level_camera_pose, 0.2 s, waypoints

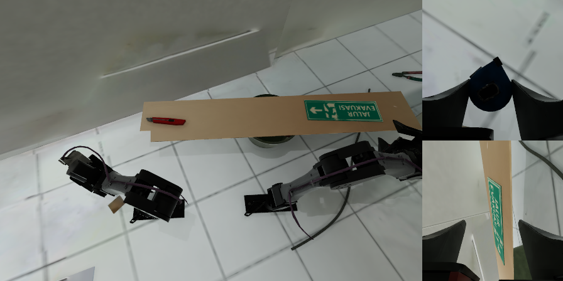R 658 724 404, 33 33 89, -9 95 -31, 86. L -497 867 289, -66 61 44, 55 0 83, 64. Camera 945, -1 89 46, 100 2 0
R664681351533533589491595469086 L376717322434561544555500583064

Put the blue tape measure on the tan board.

R664681351533533589491595469087 L377715325435560546557500582022
